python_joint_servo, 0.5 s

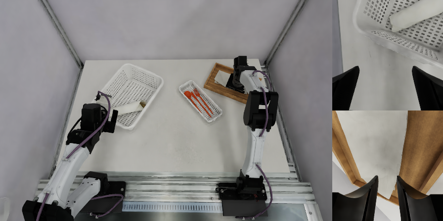R joints -3 137 112 -43 11 112, 564 -327 40, 36 -20 -91, -82 40 -41, 29. L joints -8 53 40 -29 -15 11, 273 318 167, 75 14 -64, -7 -95 -30, 85. Camera -129 -3 983, 48 3 -87, 2 -100 -3
right.servo_j([-0.046, 2.387, 1.946, -0.754, 0.193, 1.949])
right.gripper.move(0.029)
left.servo_j([-0.147, 0.925, 0.705, -0.505, -0.263, 0.196])
left.gripper.move(0.085)

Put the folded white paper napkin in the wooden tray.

right.servo_j([-0.010, 2.026, 1.672, -0.764, 0.263, 1.692])
right.gripper.move(0.030)
